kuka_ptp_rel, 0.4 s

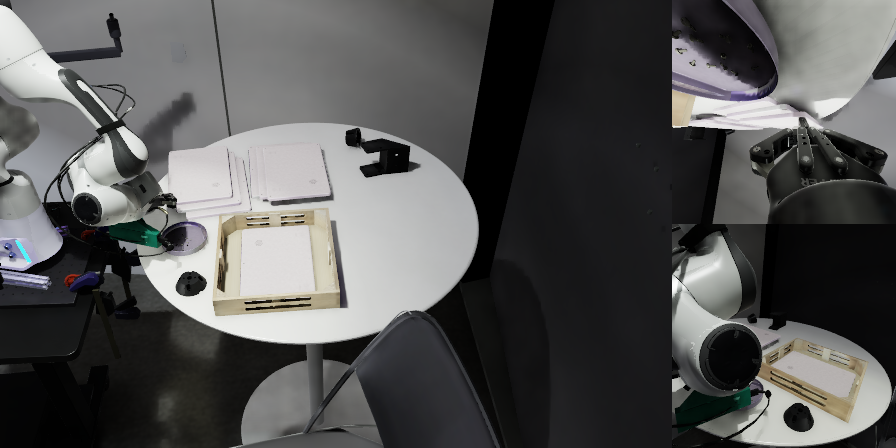R joints -23 -2 0 -156 68 115 -150, 383 40 45, 23 81 -55, -96 28 1, 2. Camera 828 -1202 1006, 0 76 -65, 100 0 0

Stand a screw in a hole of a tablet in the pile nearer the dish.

PTP_REL {A1 0.03, A2 0.00, A3 -0.10, A4 -0.11, A5 0.13, A6 0.08, A7 -0.24}
GRIP(17.0)
